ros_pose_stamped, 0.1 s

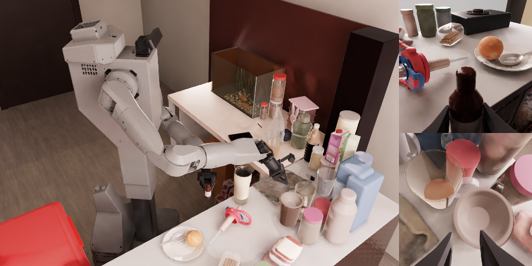R 794 -256 216, 65 -13 -75, -1 -99 16, 28. L 424 -225 92, 15 -97 -18, -99 -15 1, 33. Camera 522 -1536 1341, -9 82 -56, 99 11 0
right_pose: {position: {x: 0.7938, y: -0.2562, z: 0.2158}, orientation: {x: 0.935, y: 0.022, z: 0.345, w: 0.076}}
right_gripper: {position: 0.0281}
left_pose: {position: {x: 0.4244, y: -0.2253, z: 0.0924}, orientation: {x: 0.583, y: -0.498, z: 0.485, w: 0.420}}
left_gripper: {position: 0.0330}

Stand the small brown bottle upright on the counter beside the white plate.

right_pose: {position: {x: 0.7927, y: -0.2554, z: 0.2134}, orientation: {x: 0.935, y: 0.021, z: 0.345, w: 0.076}}
right_gripper: {position: 0.0282}
left_pose: {position: {x: 0.4194, y: -0.2665, z: 0.0910}, orientation: {x: 0.568, y: -0.493, z: 0.496, w: 0.434}}
left_gripper: {position: 0.0271}
